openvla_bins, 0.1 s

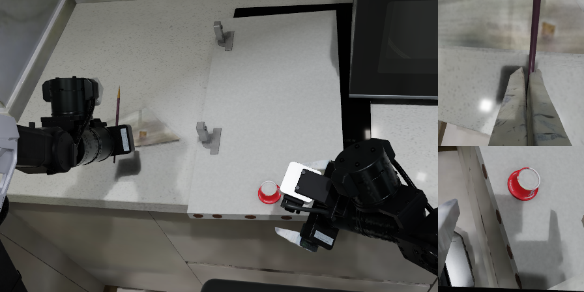R 116 78 671, -53 -5 84, 39 -90 20, 100. L -191 -11 811, 12 -7 99, 98 -14 -13, 4. Camera 696, -19 -55 -81

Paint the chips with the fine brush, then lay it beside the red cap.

131 129 127 130 127 126 255 131 126 123 130 130 129 0
